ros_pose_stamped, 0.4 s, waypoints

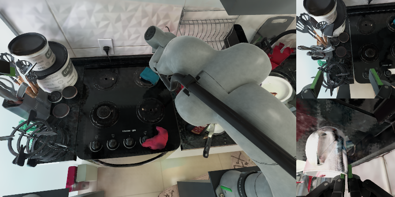R 735 -317 89, 26 -63 -73, 91 42 -4, 8. L 352 333 469, 49 0 -87, -3 -100 -1, 91. Camera 75 -15 790, 47 -9 -88, -10 -99 5
right_pose: {position: {x: 0.7348, y: -0.3173, z: 0.0895}, orientation: {x: 0.494, y: 0.789, z: -0.214, w: 0.297}}
right_gripper: {position: 0.0082}
left_pose: {position: {x: 0.3516, y: 0.3326, z: 0.4686}, orientation: {x: -0.968, y: 0.018, z: -0.251, w: 0.003}}
left_gripper: {position: 0.0908}

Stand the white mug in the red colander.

right_pose: {position: {x: 0.7296, y: -0.3046, z: 0.1189}, orientation: {x: 0.477, y: 0.770, z: -0.259, w: 0.334}}
right_gripper: {position: 0.0000}
